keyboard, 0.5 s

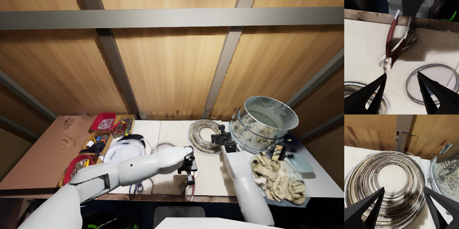R 352 736 438, 8 62 78, 99 -17 3, 89. L 86 762 192, 4 99 -11, -99 3 -10, 70. Base. Camera 861, -1 75 66, 100 1 0

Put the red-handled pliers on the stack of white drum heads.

R> x1 L> d33 f1 s25 i5 e18 j1 x5
